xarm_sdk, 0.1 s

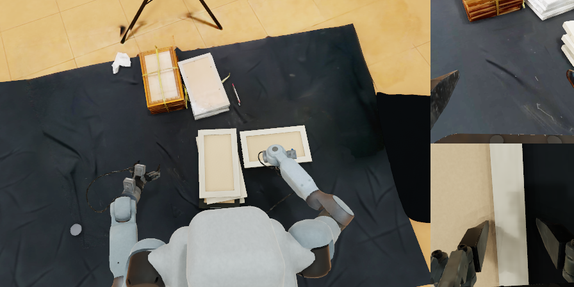R 399 -349 21, 10 -26 -96, -99 1 -10, 51. L 417 322 220, 77 -23 -60, -28 -96 1, 101. Camera 71 17 1495, 31 -2 -95, -10 -99 -2
right.set_servo_cartesian([399.2, -349.0, 20.8, -173.9, -14.7, -92.0])
right.set_gripper_position(429)
left.set_servo_cartesian([416.6, 321.9, 219.6, 178.7, -53.4, -15.0])
left.set_gripper_position(850)

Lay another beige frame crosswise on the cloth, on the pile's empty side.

right.set_servo_cartesian([397.8, -349.7, 20.2, -174.1, -14.8, -91.8])
right.set_gripper_position(437)
